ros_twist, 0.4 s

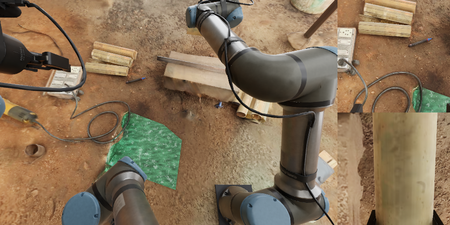R 889 -206 205, 31 1 -95, 94 -13 31, 55. L 375 339 482, 48 1 -88, 1 -100 -1, 87. Camera 91 17 818, 41 0 -91, 1 -100 0

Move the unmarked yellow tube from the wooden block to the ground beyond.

right_twist: {linear: {x: 0.138, y: -0.001, z: -0.224}, angular: {x: 0.01, y: 0.00, z: 0.00}}
right_gripper: {position: 0.015}
left_twist: {linear: {x: 0.000, y: 0.000, z: 0.000}, angular: {x: 0.00, y: 0.00, z: 0.00}}
left_gripper: {position: 0.087}
